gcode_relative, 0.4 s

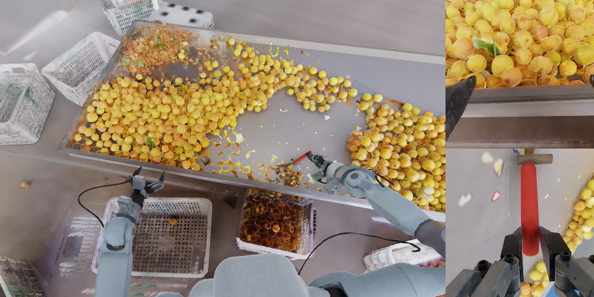R 578 -380 446, 76 29 -58, 36 57 74, 17. L 539 323 522, 92 -27 -29, -29 -96 -2, 101. Camera 54 55 1492, 50 -3 -87, -9 -100 -1

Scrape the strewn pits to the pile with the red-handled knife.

T1 G91 G1 X-16.7 Y1.4 Z0.3 A0.0 B-0.2 C0.9 S0.0
